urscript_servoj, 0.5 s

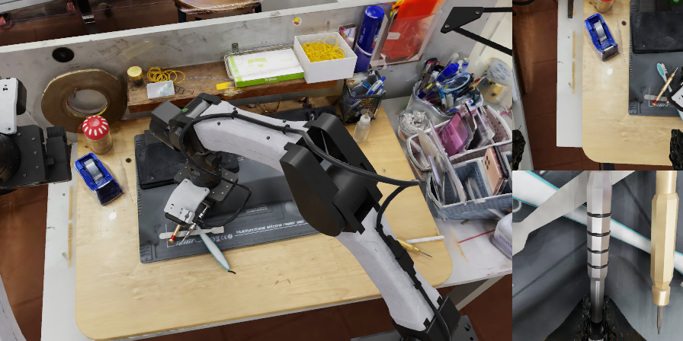R joints 40 137 113 -67 -3 -101, 342 61 17, -5 2 -100, 64 77 -1, 11. L joints 13 77 100 -85 6 11, 273 285 313, 47 0 -89, 0 -100 0, 94. Camera -105 56 813, 53 -11 -84, -19 -98 0
servoj([0.7063, 2.3843, 1.9690, -1.1736, -0.0442, -1.7563]) # right
rq_move(226) # right
servoj([0.2210, 1.3444, 1.7419, -1.4867, 0.1029, 0.1884]) # left
rq_move(0) # left

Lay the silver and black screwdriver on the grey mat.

servoj([0.7041, 2.3662, 2.1014, -1.3234, -0.0425, -1.7570]) # right
rq_move(243) # right
